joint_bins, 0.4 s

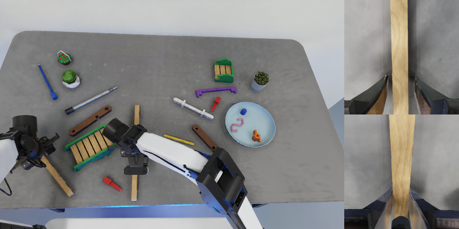R joints 56 127 100 -52 13 -128, 307 63 23, 26 1 -97, -3 100 1, 16. L joints 12 88 45 -33 -7 -31, 278 381 15, 18 17 -97, 70 -72 0, 31. Camera 3 -1 842, 48 -7 -88, -1 -100 8

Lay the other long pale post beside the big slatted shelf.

128 130 127 131 128 128 0 128 128 128 128 128 128 95
